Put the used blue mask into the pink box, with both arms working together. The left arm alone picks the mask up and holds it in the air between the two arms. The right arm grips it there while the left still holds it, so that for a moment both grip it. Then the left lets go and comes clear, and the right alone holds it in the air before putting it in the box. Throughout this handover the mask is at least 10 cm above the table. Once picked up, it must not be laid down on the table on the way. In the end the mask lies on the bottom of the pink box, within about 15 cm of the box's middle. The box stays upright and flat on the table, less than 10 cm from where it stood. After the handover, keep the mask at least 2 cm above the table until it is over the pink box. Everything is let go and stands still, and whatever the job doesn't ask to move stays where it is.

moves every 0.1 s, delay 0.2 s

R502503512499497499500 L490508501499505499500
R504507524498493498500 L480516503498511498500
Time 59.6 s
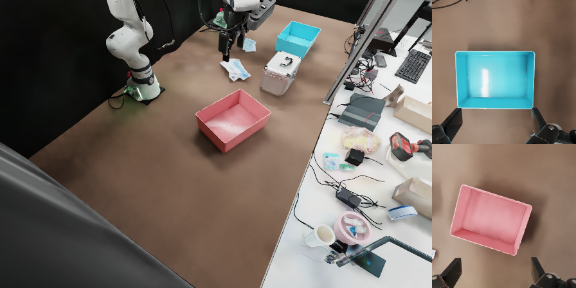C555 R518595411502600506445506417088e424547478 L664604627504600498446500416088e566549701

R506510537497489496500 L469524504497517496500
R504511545496486495500 L459528508497520495500
R500510549496484494500 L454528512496522494500
R495510549495482494500 L452527515495523494500
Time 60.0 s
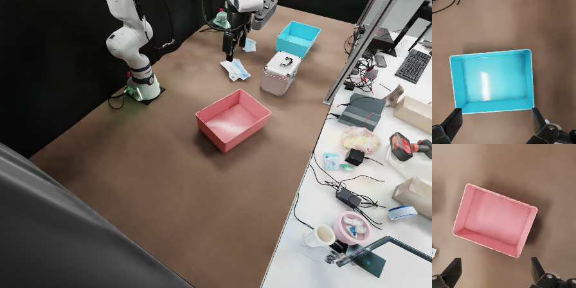C555 R523599418504600505452507413088e422547480 L661610625505600495435499424088e562547703

R494510548495481493500 L454526516495524494500
R494511547495480492500 L456526516495525494500
R494511546495480492500 L459525515494525495500
R495512546495479491500 L461525514493525495500
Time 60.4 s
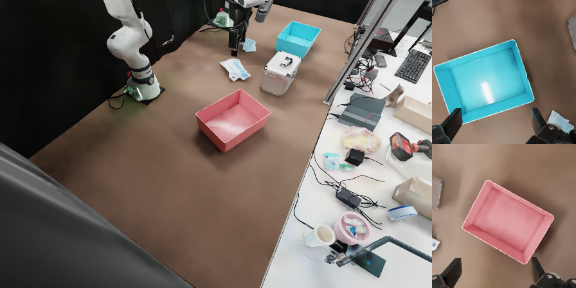C555 R525602433509600504471506405088e414544487 L647619627507599488416499445088e548543709

R496512547496478490500 L464523513493524495500
R497511548497478490500 L464522512493524495500
R497511549499478489500 L464521510492524496500
R498510550500478489500 L465520509492525497500
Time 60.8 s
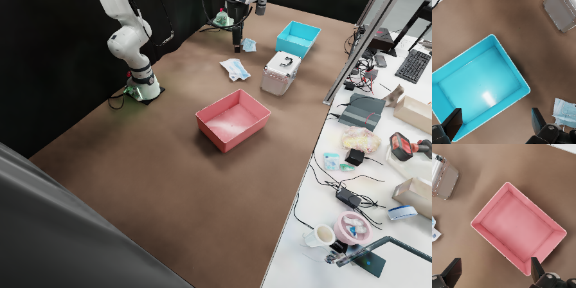C555 R527606444515599502490503401088e407543491 L639626629506598481406499465088e540542713

R498510550500477489500 L466519508492525497500
R499510550501477489500 L467518508492525497500
R499509550502478489500 L467518507491525498500
R499509549502478488500 L466518506491525498500
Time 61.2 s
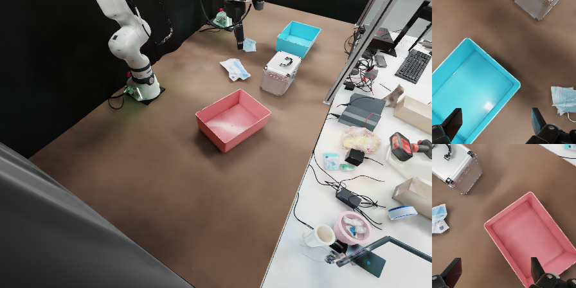C555 R529610458522597506513503401088e401542494 L631633631501596474400498491088e535542717

R500508549502478488500 L467518506491525499500
R499508549503478489500 L467518506491524499500
R499508549503479489500 L468518505491524500500
R500508548504480490500 L468518505491524500500
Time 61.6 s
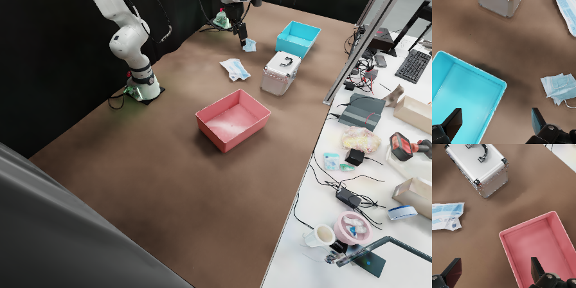C555 R531614472529595513536502407088e397542495 L622640633492594467402498518088e533542720

R500507547504480490500 L468518504491525501500
R500507547505481490500 L467518504492525502500
R500506546505482491500 L466519504492525503500
R500506546505483491500 L467521503493525504500
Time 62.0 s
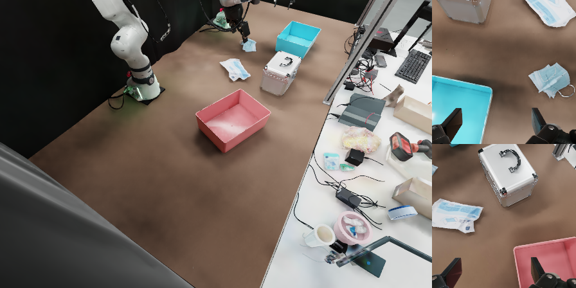C555 R533618488532592524557502418088e395543495 L613648634481591464411499545088e534542722

R501506544505485492500 L468523502493525504500
R502506543505486493500 L469526501493526505500
R502505535504489494500 L470528500494526506500
R503505528503491495500 L470529499494526507500
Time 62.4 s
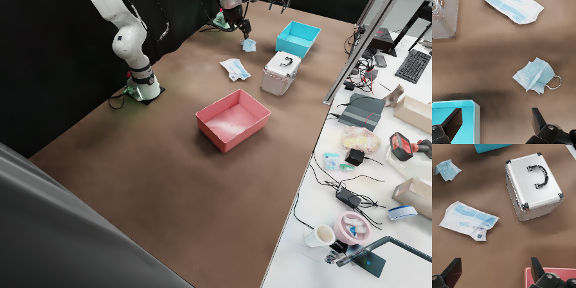C555 R534621501532589532569501428088e395543495 L604654636469588465426500567088e538542721

R503503517503495496500 L471531499495525507500
R504501509502497497500 L472533498495525507500
R504500504502499497500 L474534497495525507500
R504499503502499497500 L477533495496523507500
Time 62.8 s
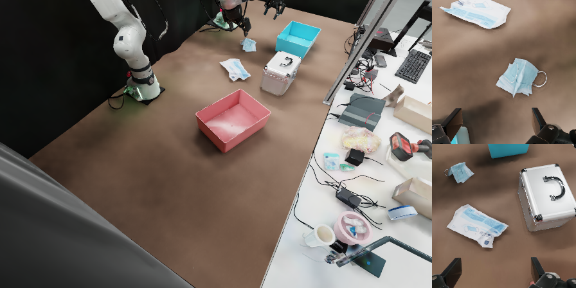C555 R534622506532588535573500432088e395543494 L596665637456585472446500584088e544542716

R503499503502500498500 L484525494496517506500
R503499503502500498500 L489521493497514505500
R502500502 L492517493497512505500
L492514493498510504500
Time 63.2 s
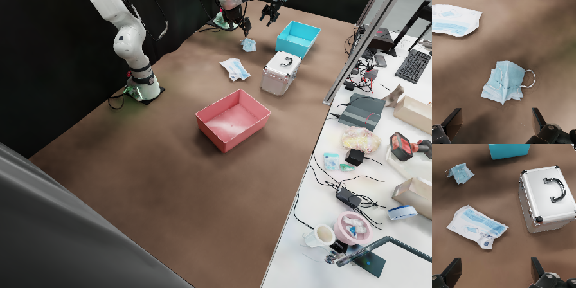C555 R535622506533587536573500432088e395543494 L591673638448583478461499592088e550543710

L493512493498509504500
L494510493498507504500
L495508493499506503500
L496507493499505503500
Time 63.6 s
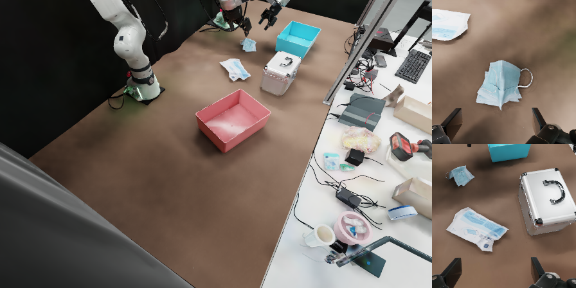C555 R535622507534587536573500432088e395543494 L589678637444581482469500595088e555545706

L495506493499505503500
L495506494499505503500
L495505494499504502500
L496503494499503502500
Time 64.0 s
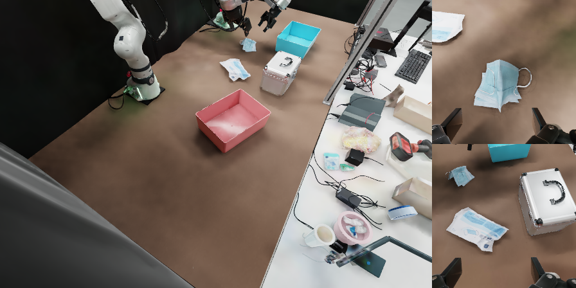C555 R535622507534587536573500432088e395543494 L588681637442580484473499596088e557546703

L497501494499502502500
L498499494
L498498495
L498498495
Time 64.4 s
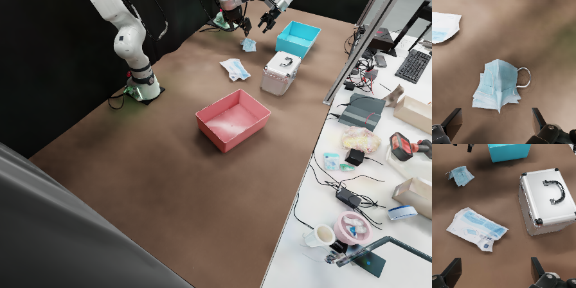C555 R535622507534587536573500432088e395543494 L588682637441580485475499597088e559546702

L497497495
L498498495
L498499496
L499500498
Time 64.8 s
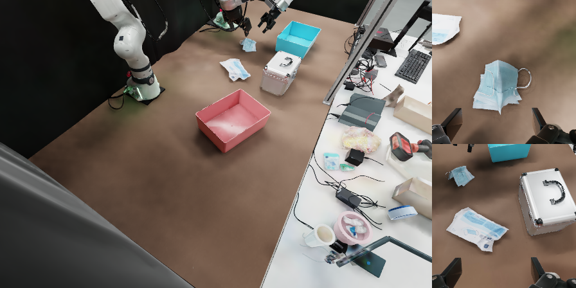C555 R535622507534587536573500432088e395543494 L587681636440579485475499597088e559546701

hold
hold
hold
hold
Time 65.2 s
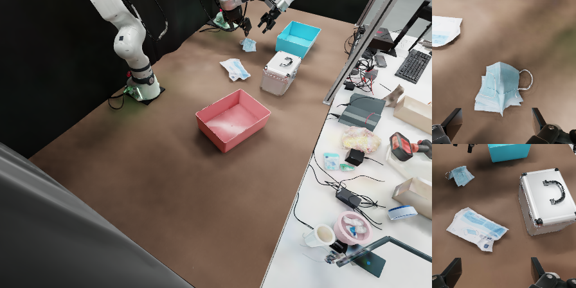C555 R535622507534587536573500432088e395543494 L587682635440579485476499597088e559546701

hold
L490510500
L480520499500498499500
L471531499500497499500
L466538500500497498500
L467537502501497498500
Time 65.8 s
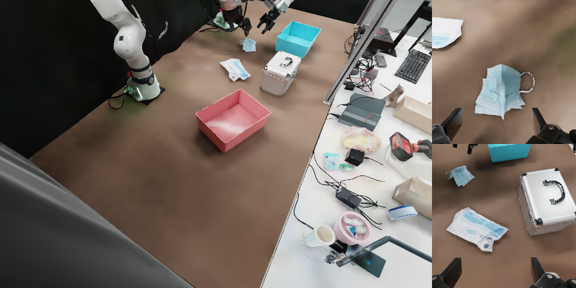C555 R535622507534587536573500432088e395543494 L583684634439578484474500597088e560547700

L477527504501498498500
L483522503501499497500
L487519502500499497500
L487518502500499497500
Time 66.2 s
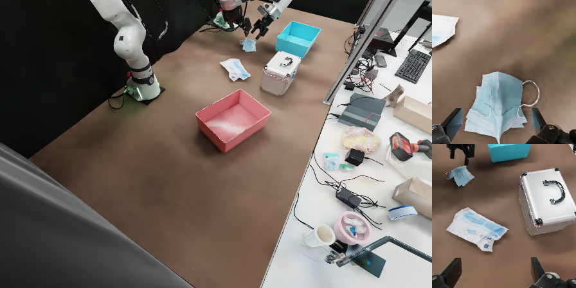C555 R535622507534587536573500432088e395543494 L575693633439577483472499596088e560548696

L487518503
L488516504501500497500
L492512505501500497500
L493511505501500497500
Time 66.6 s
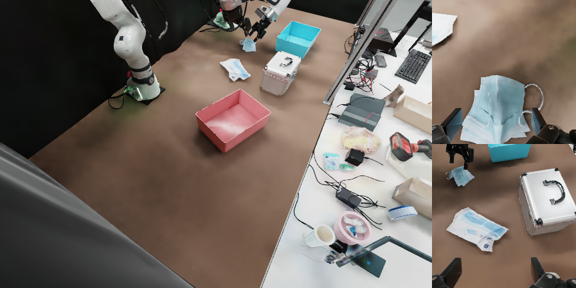C555 R535622507534587536573500432088e395543494 L571697632439577482472500596088e561549694

L494510504
L493511504500499497500
L492512504
L493511505501500497500
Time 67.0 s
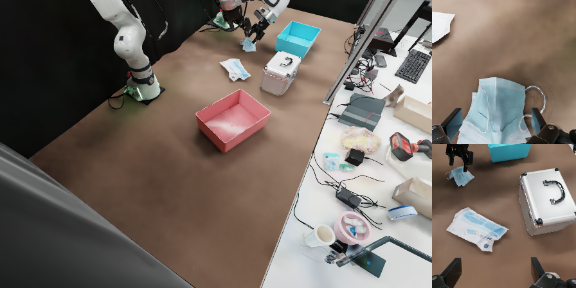C555 R535622507534587536573500432088e395543494 L570699631439577482472500596088e562550692

L495509506501500497500
L497506506501500497500
L498505506501500497500
L499504506501500497500
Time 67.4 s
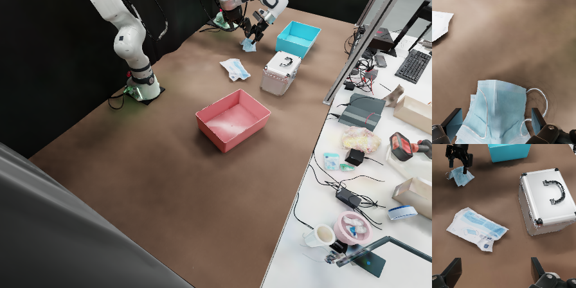C555 R535622507534587536573500432088e395543494 L568700631439577482472500596088e562550691

L499504506501500497500
L498503506
L498501505
L498499503
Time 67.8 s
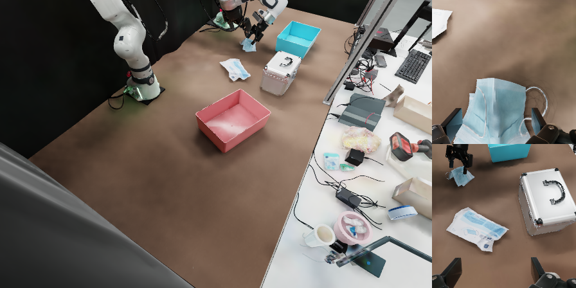C555 R535622507534587536573500432088e395543494 L568701632440578483472499596088e562550691

L499498501
L500497500
L500496500
L500496500
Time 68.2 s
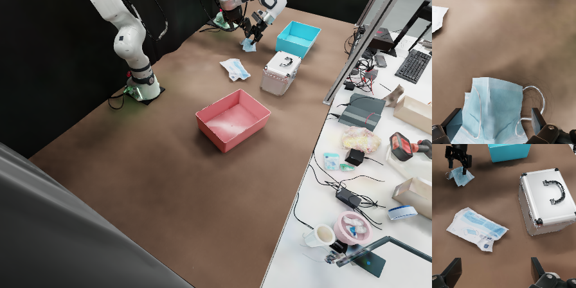C555 R535622507534587536573500432088e395543494 L568702632441579483472499596088e562550691

L500497500
L500498500
hold
hold
hold
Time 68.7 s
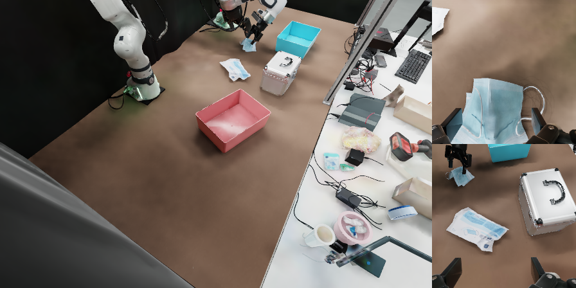C555 R535622507534587536573500432088e395543494 L568701632441579483472500596088e561550692

hold
L500500500500500500460
L500500500500500500460
L500500500500500500460
L500500500500500500460
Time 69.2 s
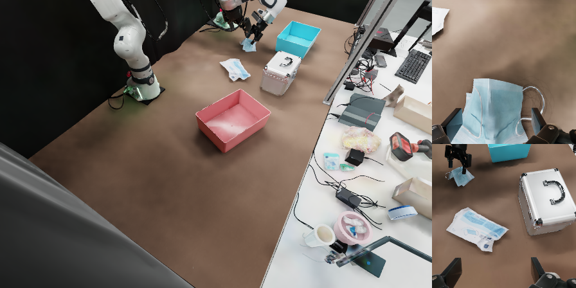C555 R535622507534587536573500432088e395543494 L568701632441579483472500596072e561549692

L500500500500500500460
L500500500500500500460
L500501501500500500464
L500501501500500501465
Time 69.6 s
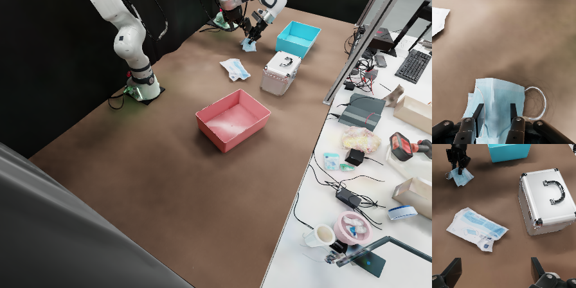C555 R535622507534587536573500432088e395543494 L568701632441579483472500596035e561549692

L500501500500500500465
L500501500500500500466
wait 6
R501502506 L500486500
R503504512501499500500 L500472500
R504506517501498499500 L500457498500498500490
R506508521 L499446498500496500490
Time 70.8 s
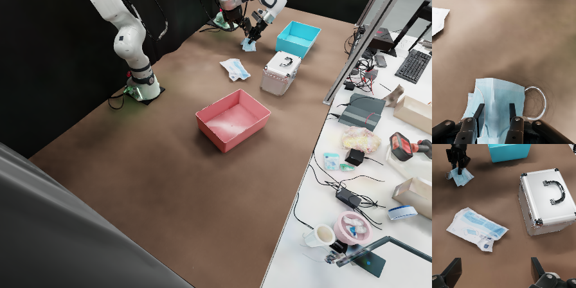C555 R535622507534587536573500432088e395543494 L568700632441579482472500596034e559549694

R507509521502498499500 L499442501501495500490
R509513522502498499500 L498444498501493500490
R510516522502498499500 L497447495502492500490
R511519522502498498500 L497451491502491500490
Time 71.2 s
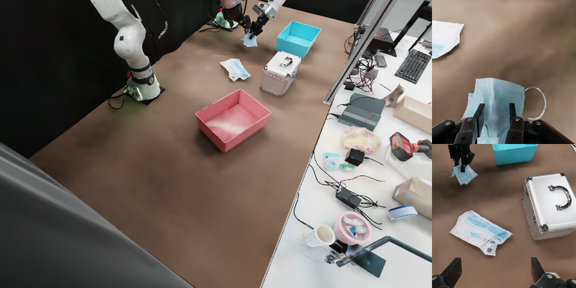C555 R535622513534586538575500434088e396543495 L568686628442578478467501594034e553545702

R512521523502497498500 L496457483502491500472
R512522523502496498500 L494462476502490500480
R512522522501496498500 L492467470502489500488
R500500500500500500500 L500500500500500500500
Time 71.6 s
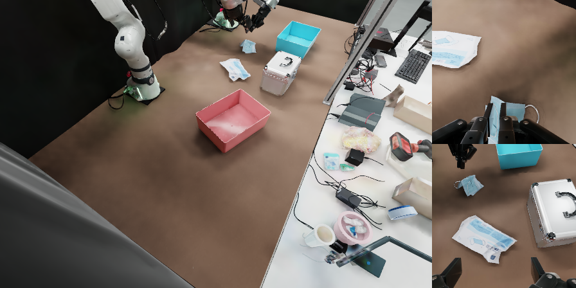C555 R537625520534585541577501436088e398542495 L567673623445579473456501590000e545543710

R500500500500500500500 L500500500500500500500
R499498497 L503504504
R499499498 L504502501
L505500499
